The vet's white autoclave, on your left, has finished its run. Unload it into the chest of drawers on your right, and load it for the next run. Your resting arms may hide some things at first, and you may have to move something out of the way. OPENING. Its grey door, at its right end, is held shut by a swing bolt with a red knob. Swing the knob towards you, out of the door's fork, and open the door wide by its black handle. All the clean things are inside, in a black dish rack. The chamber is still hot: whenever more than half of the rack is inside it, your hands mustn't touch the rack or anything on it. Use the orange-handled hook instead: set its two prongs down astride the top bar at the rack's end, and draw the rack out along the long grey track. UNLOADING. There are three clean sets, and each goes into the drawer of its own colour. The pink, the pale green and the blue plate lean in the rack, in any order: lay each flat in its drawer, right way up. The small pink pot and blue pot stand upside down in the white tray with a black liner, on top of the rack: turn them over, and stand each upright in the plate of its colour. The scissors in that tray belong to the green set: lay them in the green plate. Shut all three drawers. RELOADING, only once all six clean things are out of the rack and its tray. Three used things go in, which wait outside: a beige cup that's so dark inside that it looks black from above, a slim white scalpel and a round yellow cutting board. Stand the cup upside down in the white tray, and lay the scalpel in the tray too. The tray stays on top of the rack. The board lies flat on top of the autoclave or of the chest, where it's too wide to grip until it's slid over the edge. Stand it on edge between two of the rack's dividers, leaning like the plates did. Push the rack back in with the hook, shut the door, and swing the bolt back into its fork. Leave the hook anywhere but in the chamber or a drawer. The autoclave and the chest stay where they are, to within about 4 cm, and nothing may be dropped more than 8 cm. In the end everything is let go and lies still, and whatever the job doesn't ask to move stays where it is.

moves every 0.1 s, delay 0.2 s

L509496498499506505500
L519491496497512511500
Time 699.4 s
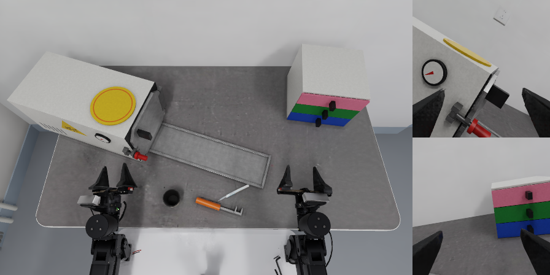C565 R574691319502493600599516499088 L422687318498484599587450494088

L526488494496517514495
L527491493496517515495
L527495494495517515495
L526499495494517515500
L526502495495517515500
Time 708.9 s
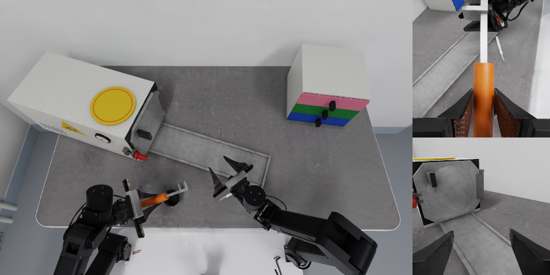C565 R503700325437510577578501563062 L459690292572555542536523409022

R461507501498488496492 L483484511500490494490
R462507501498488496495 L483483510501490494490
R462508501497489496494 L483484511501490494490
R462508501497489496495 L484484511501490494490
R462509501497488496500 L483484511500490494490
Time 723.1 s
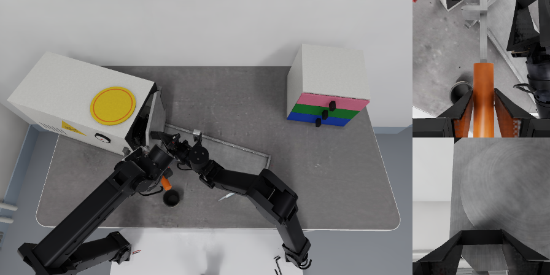C565 R455696349421501561501600500040 L459693313503594535579476556022

R536499511500492500500 L503531511499478510500
R536499514500493500500 L503529511500478510500
R536499517499493500500 L503529511500478510500
R535500520499493500500 L503528511500478510500
R534500523499494500500 L502528511500478511500
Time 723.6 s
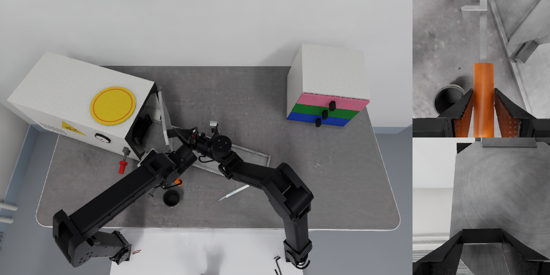C565 R470696353412501547501600500040 L464708317483595527560488579022

R532499525499494501500 L502528510500479511500
R531499528499494501500 L501529508499479512500
R530499531499495501500 L500530507498480512500
R529499534499496500500 L499532506498481512500
R527499537499496500500 L496533503499488509500
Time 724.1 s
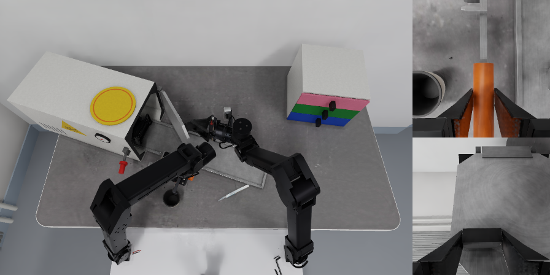C565 R483696361404501529501600500040 L470723322467594514531496595022

R525500540499497500500 L492534500499494507500
R523500542498498500500 L491527500500498505500
R520500543498499500500 L492521500500500505500
R515500540498499500500 L492510500500501505500
R510500535498499500500 L491504499500501506500
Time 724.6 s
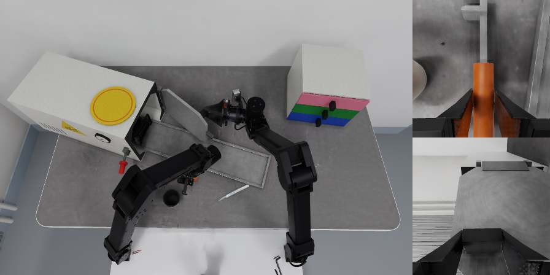C565 R493696375401500512500600500040 L472738323462592507517500599022

R507500529498500500500 L491502499500501506500
R504501520498503500500 L491502499500501506500
R503501518498503500500 L491501499500501506500
R502501519498503500500 L491501499500501505500
R502501520498503500500 L492500498500500504500
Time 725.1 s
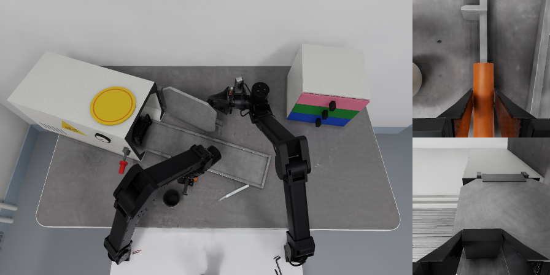C565 R497696386400500503500600500040 L472740324461592507517500599022

R502501519498504500500 L494499499500500503500
R502501518498505500500 L496499500
R501501517498504500500 L498500500
R501501518498504500500
R502501517498505500500
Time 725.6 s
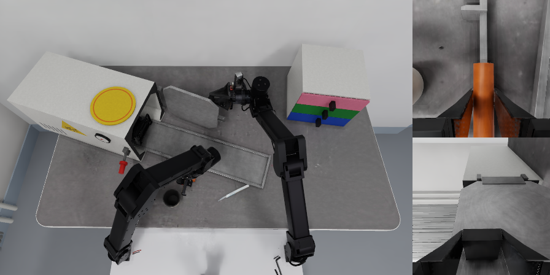C565 R498696390400500498500600500040 L470740323458591507517500599022

R501501514498506500500
R500501511498506500500
R500501511498506500500
R501501511498506500500
R500501510498506500500
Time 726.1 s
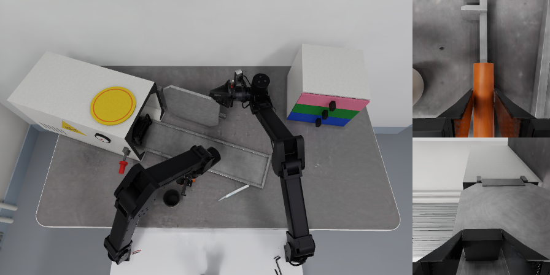C565 R499696392400500497500600500040 L470740323458590507517500599022

R500501509498506500500
R500501508498505500500
R500501505499503500500
hold
hold
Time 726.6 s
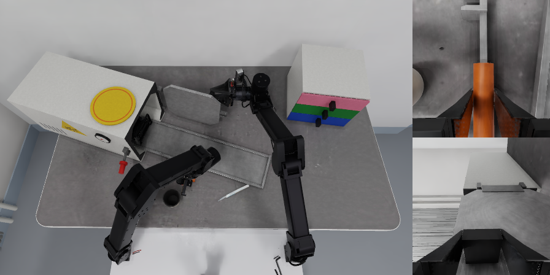C565 R499696394400500502500600500040 L470740323458590507517500599022

hold
R500501500499500500526 L500500500500500500524
R500501499499500500526 L500500500500500500524
R500500492501495500516 L500500500500500500514
R499499491502494500500
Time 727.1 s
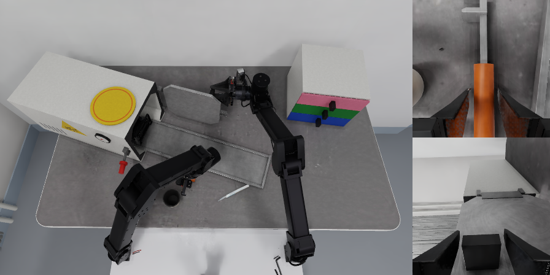C565 R499697397400500507500600496056 L469740323457590507517500599037

R499498492503495500500
R499500495502497500500
R499500497
R514501498501503500500 L503485500
R529501499500506500500 L505470500
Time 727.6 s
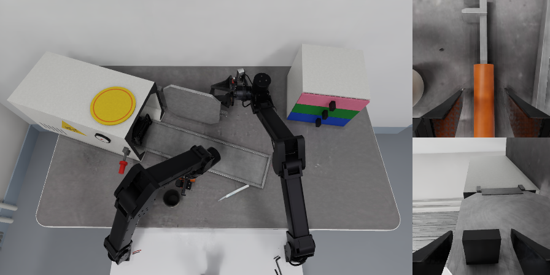C565 R500696395400500504500600497065 L469740323457590507517500599044

R538496501502508500500 L506462499
R528492503502507500500 L503475497499501500500
R519494501502508500500 L501477502499503500507
R516497500501511500500 L503471508499506499507
R522496501502514500500 L504465513500507498500
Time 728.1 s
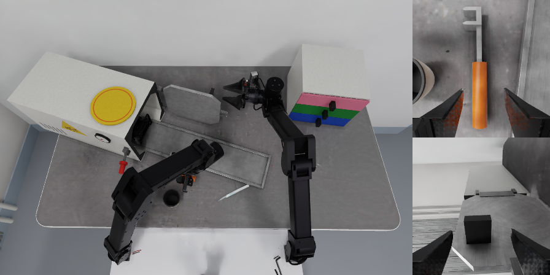C565 R512697395401501512501600497065 L472728324458590508518499598046

R517494503502510500500 L500477508500505499500
R518494495505510498500 L497478506500510498506
R521495485507512496500 L496473507501516496506
R512493474512506494500 L495476503502519495500
R500491469515499492500 L494486498502518495500
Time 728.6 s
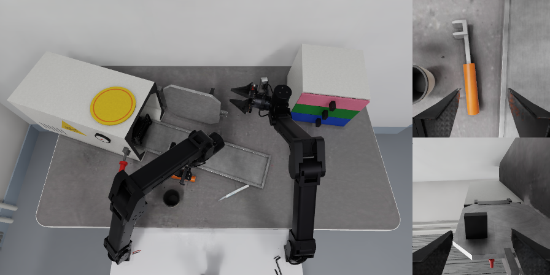C565 R519698392404503528502600497065 L473716328462592513529498596055

R497494473513496492500 L496494497501515496500
R492498470512494491500 L497494497502515494500
R490501466513493490500 L496493495502517493500
R491500474511494493500 L498494497502514494500
R488502475512493492496 L498494496502515494500
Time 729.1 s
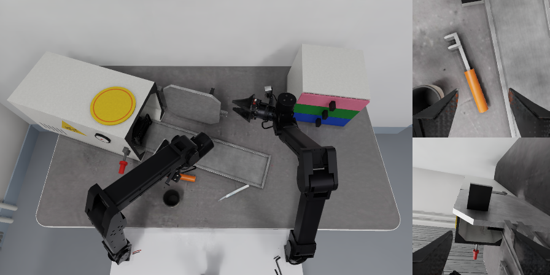C565 R520696379404509528514598517065 L469709326474594523552493585056

R486507471514492490500 L497493494502518493500
R489505479510494493500 L500493497502513494500
R487508481511495492500 L499493497502514494506
R482511478514494490500 L497493494502518493506
R487507484511495493500 L499492497503513495500
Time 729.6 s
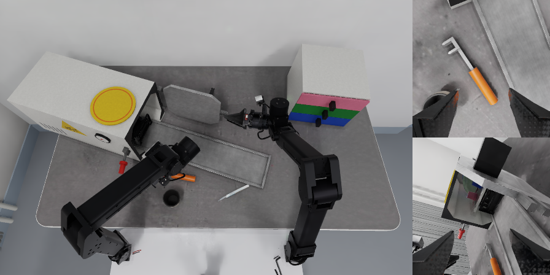C565 R513698367403516519522591535062 L466706323486595529569488571057

R486508483511494492500 L500493498503514494500
R484512480513494490500 L498493495503518493500
R487508484510495493500 L500492497503514494500
R486509483511495492495 L501491497503515494500
R483511480514494490495 L498491495503518493500
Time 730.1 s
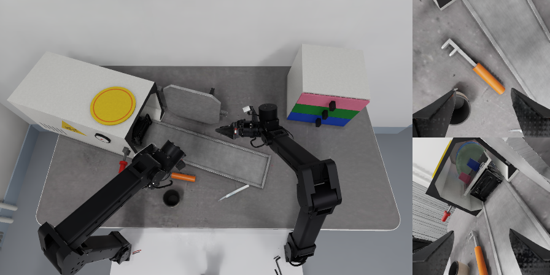C565 R505703357404526512529579553062 L462704319500595532582481554062

R478513474516491488500 L496487493505521492505
R478514473517491488500 L496486494507522493505
R488509484511495492500 L500490497506515495500
R488509485511495493500 L501489499508514496500
R484511481513494491500 L499486498511517496500
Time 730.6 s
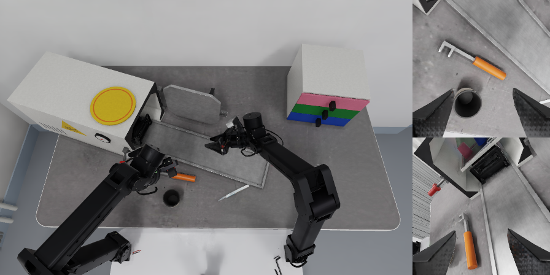C565 R496709346408539508532561572057 L459700315516593534591473531066

R478513475516492488500 L497480498515518497505
R477513474517491488500 L497479499517518498505
R488508486511495493500 L500486502512512498500
R489509486510496492495 L501485502513511498500
R484511482513494490495 L499482501516513498500
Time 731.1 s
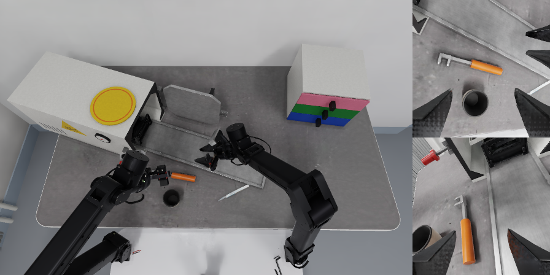C565 R487716336414551506529540587057 L455694312527586543595469505070

R487507484510495493500 L501484502513510498500
R488508485510495493500 L501482502514511499505
R485510483513494491500 L499481500516513499505
R478512475516492489500 L498477499519516498505
R479514475516492488500 L499476500520517498500
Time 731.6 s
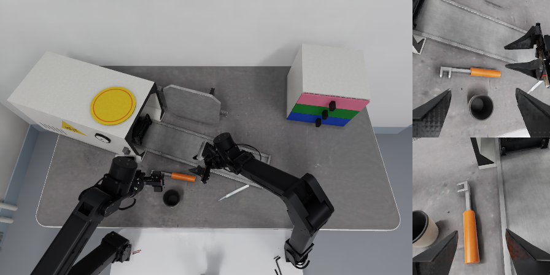C565 R480721328421560508525521595053 L453690311532579552595471486073

R488509487510496493500 L502483501514512499500
R498503498504499497500 L502482500515512499500
R502499504 L499479499517514499500
R501499503 L498474498520517499506
L499474498521518499506
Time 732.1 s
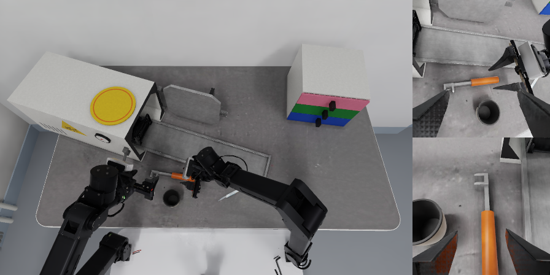C565 R473725320427568511517502599053 L450684309542568561590476464077

L500476497520517500506
L501478497519516500500
L502481497516514500500
L504486497511510500500
L504488497510508500500
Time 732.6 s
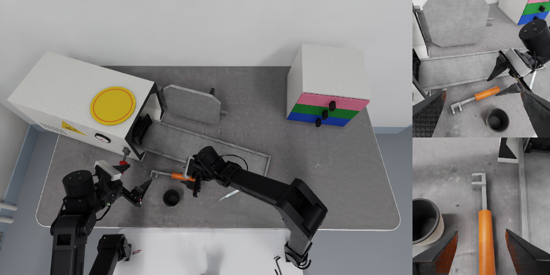C565 R473725321427568512517502598053 L447676308554553565581488442085

L501486498510508499500
L501485497511509499500
L502485496511509500500
L503485496511509500500
L503488498509507500500
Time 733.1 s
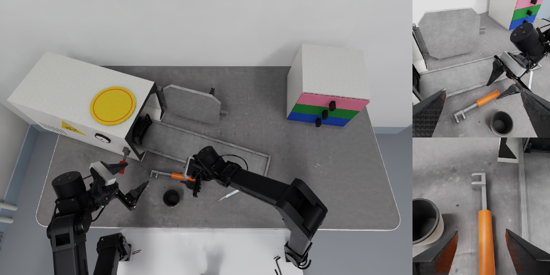C565 R473725321427568512517502598053 L446673307560547565575494435085

L504492498507505500500
L504493499505503499500
L504493499504503499500
L503493499504503499500
L503493499505503499500
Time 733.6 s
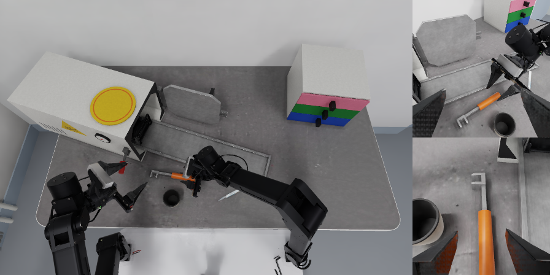C565 R473725321427568512517502598053 L446671307563544564572498431085

L503494500504502500500
L501496500
hold
hold
hold
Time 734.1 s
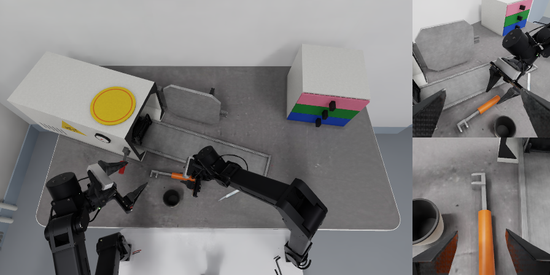C565 R473725321427568512517502598053 L446670306564541564571500429085

hold
R495514503
R490527506
R490528506501499500500
R491522504
R491520503
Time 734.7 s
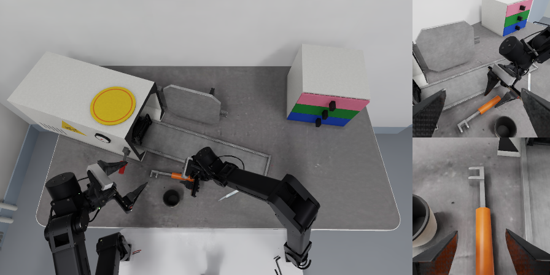C565 R472732322428569511517502598053 L446670306565541565571501429085

R494514501501500501460
R497505500501500500460
R498500500501500501461
R499501499500500500478
R499500499500500500478
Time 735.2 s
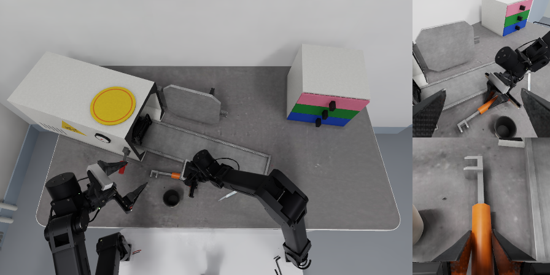C565 R469738323428568512517501599022 L446670306565541565571501429085

R499501499500500500479
R499487499
R499473499
R499463499
R499460500
R501477499
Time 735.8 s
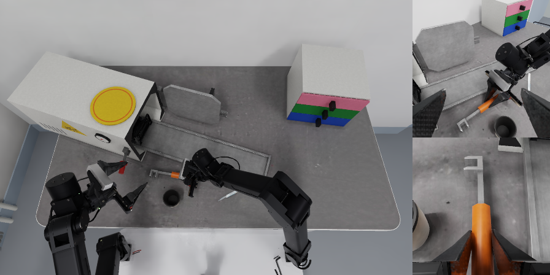C565 R469733323428568512517501598022 L446670306565541565571501429085

R501492499
hold
hold
R499498500
R499498500
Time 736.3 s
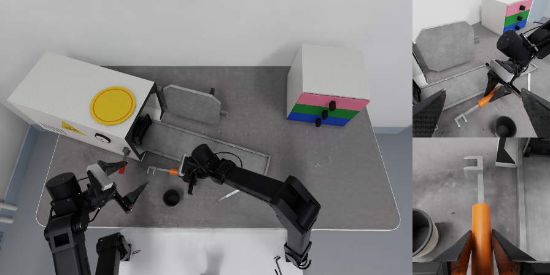C565 R469725323428568512517501598022 L446670306565541565571501429085

R499498500
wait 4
R499496507507500498490
R497492515515500496490
R497490520520501494490
R498490521521501493490
R498490522521501493490
R497489523522501493490
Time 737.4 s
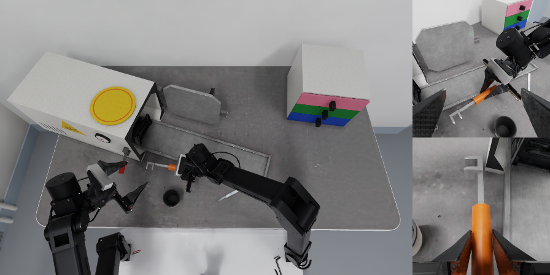C565 R468723327432569524517483597022 L446670306565541565571501429085

R497490523522501493490
R497492522521501493490
R498492522521502493490
R498491522521502493490
R497490522521502493490
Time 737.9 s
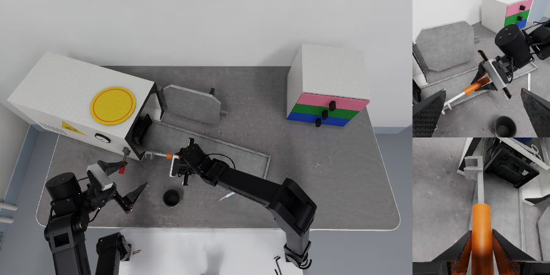C565 R466718337439564547515451586022 L446670306565541565571501429085

R497490523521502493490
R497489523521502493490
R498489522521502493490
R498488522522502493490
R497488522522502493490
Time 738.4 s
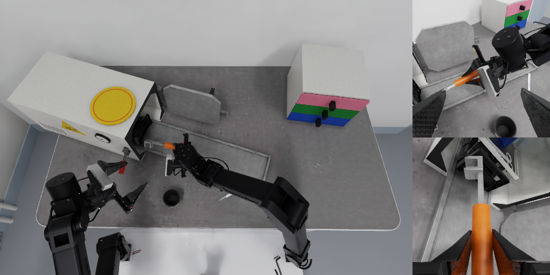C565 R464713346446552566510426566022 L446670306565541565571501429085

R497488522521502494490
R497488522521502494490
R493489522520502494490
R490492521517502494490
R492495516512502496490
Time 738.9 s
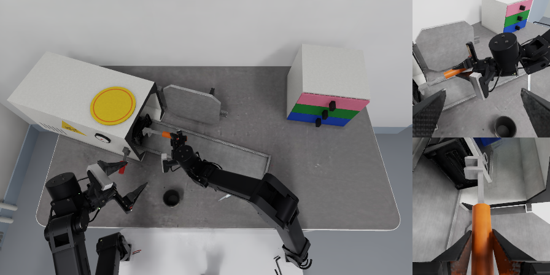C565 R462709355450533580502408539022 L446670306565541565571501429085

R493499511507502498490
R492501508503502499490
R492502505
R493504504
R495505504
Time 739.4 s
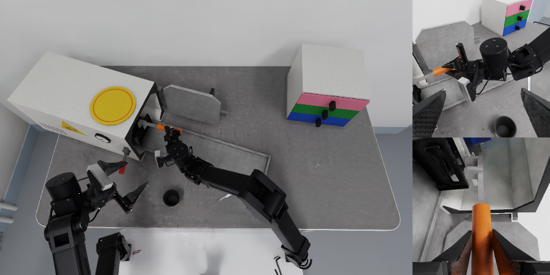C565 R456707361452524584498403526022 L446670306565541565571501429085

R496506504
R495506504
R495505503
R498505502
R501504502
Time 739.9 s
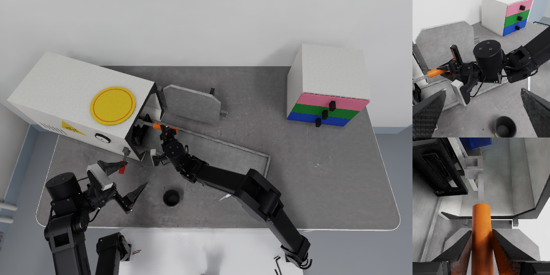C565 R453707362452524584498403526022 L446670306565541565571501429085

R502504502
R502504502
R501503501
hold
hold
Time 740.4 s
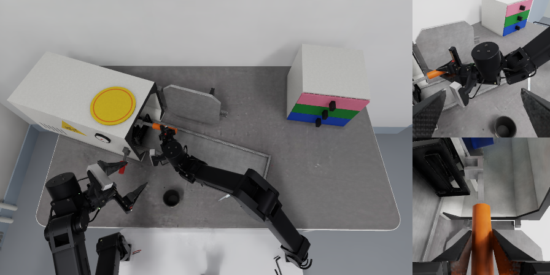C565 R452708362453524585498404526022 L446670306565541565571501429085

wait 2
R501505503
R501509506
R501508506
R501507503
R499506500
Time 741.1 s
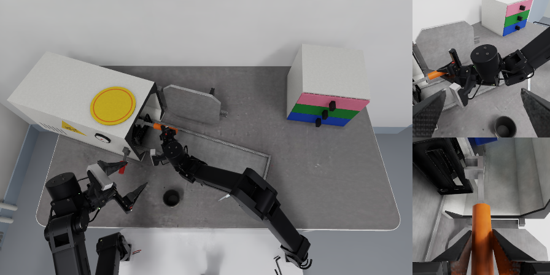C565 R453711364454524585498404526022 L446670306565541565571501429085

R499508500
R500507500
R500506500
R500506500
R500508500
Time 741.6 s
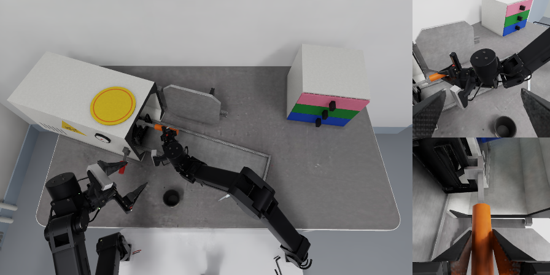C565 R453714364454524585498403526022 L446670306565541565571501429085

R500508500
R500505500
R500503500
R501502500
R501502500
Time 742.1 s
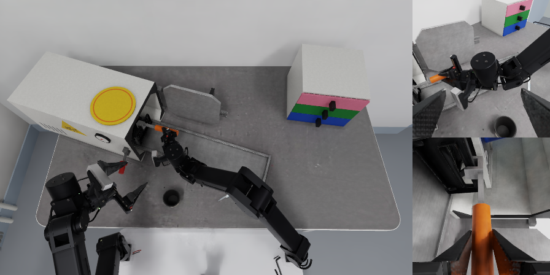C565 R453716364454524586498403526022 L446670306565541565571501429085

R500502500
R500502500
R501502500
R501502500
hold
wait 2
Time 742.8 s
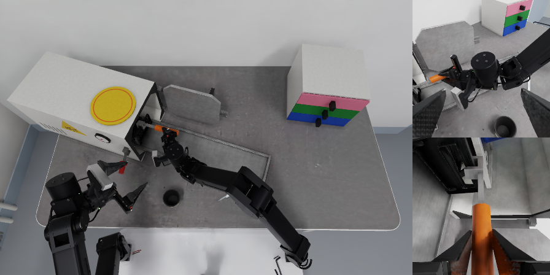C565 R453716364453523585499403526022 L446670306565541565571501429085

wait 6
R506502498
R511503496
R517503494
R522503493500500499490
R530503493
R533502492
R536502492
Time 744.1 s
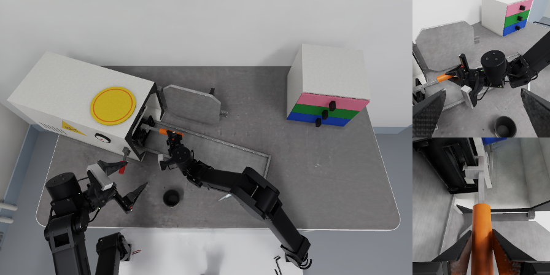C565 R459716361451523584499403526022 L446670306565541565571501429085

R537502492500502498490
R538502492500503498490
R538502493500503499490
R538502493500503499490
R539501493500503499490
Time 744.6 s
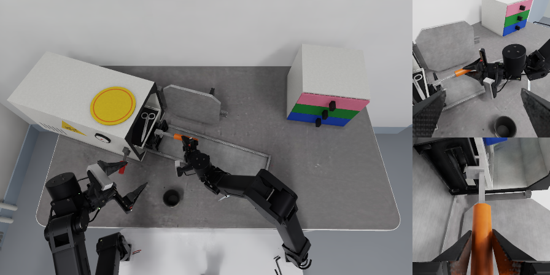C565 R474716355450523583498403526022 L446670306565541565571501429085

R539501493499503499490
R539501493498503500490
R538501493498504500490
R538501492498504500490
R539501492498503500490
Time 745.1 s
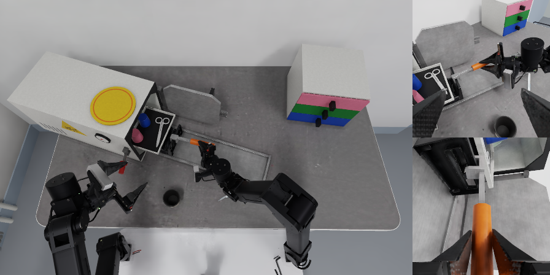C565 R490716350449524583499404528022 L446670306565541565571501429085

R539501493498503500490
R539501493498504500490
R538501492499504500490
R539501492499504500490
R539501492498503499490
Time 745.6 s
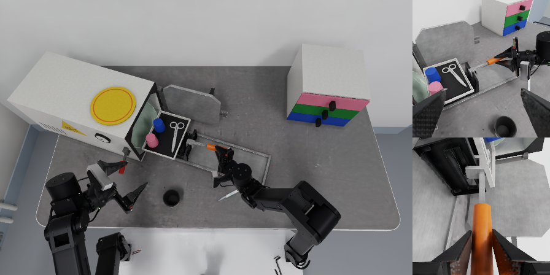C565 R507716344450527582501405531022 L446670306565541565571501429085

R538501492498503499490
R538501492498503499490
R538501491498503500490
R538502491498503500490
R537501491498503500490
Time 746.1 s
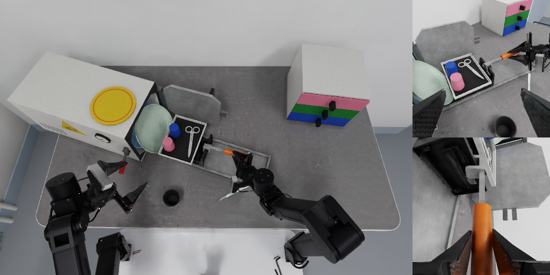C565 R523716339450529582502406534022 L446670306565541565571501429085

R537501491498502499490
R537502490
R536502490
R536501490
R536501490
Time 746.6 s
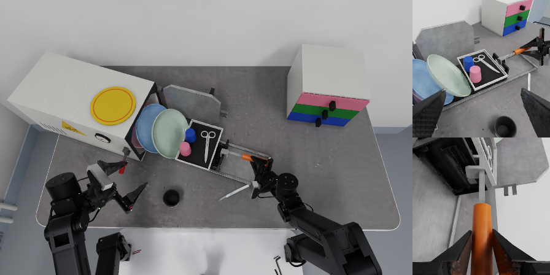C565 R540716334450530581503407537022 L446670306565541565571501429085

R536501490500502499490
R536501490
R535501490
R535501490
R530501491
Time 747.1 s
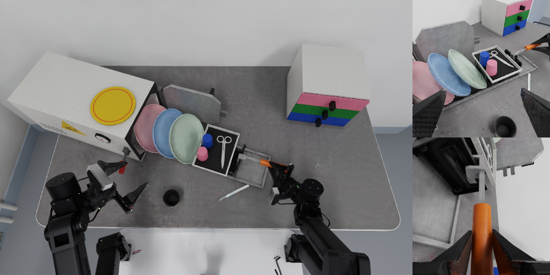C565 R556717329450530581504407537022 L446670306565541565571501429085

R526500493
R522500494
R520500495
R510497499
R501494503
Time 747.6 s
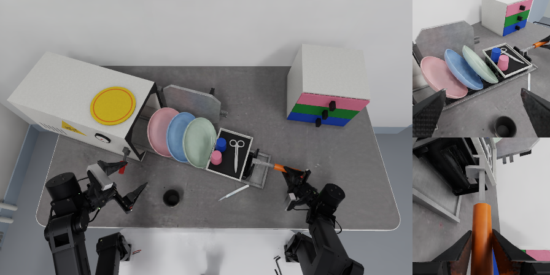C565 R568717324450530581505407537022 L446670306565541565571501429085

R499484504
R501476503
R500473501
R499475500
R499484500
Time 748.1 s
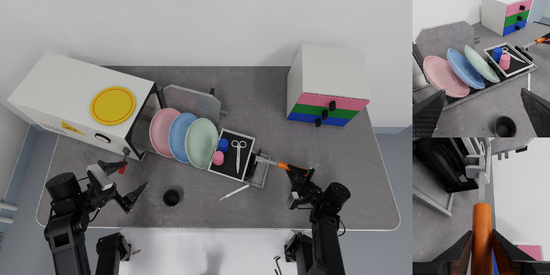C565 R570711325453531583503407536022 L446670306565541565571501429085

R499492500
R500496500
R500494501
R499494501
R499494501
